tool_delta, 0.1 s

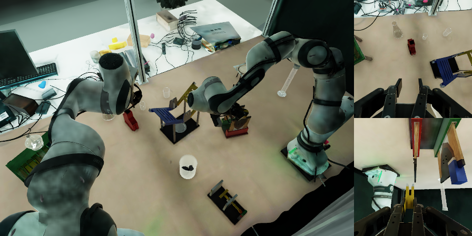R 360 927 734, 85 50 17, -21 4 98, 18. L -216 744 621, -6 96 29, 91 -7 41, 40. Camera 1154, 0 80 60, 100 0 0

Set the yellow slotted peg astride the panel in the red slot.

R506511498497499503482 L500500500500500500499
